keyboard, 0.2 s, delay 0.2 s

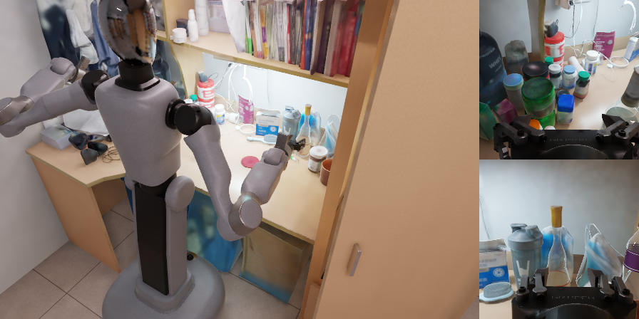R 260 886 1286, 46 23 86, 88 0 -47, 57. L -574 804 1567, 64 59 49, 61 -1 -79, 102. Camera 1103, 0 62 79, 100 0 0

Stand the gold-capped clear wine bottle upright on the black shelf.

R> d2 r2 w12 q1 x1
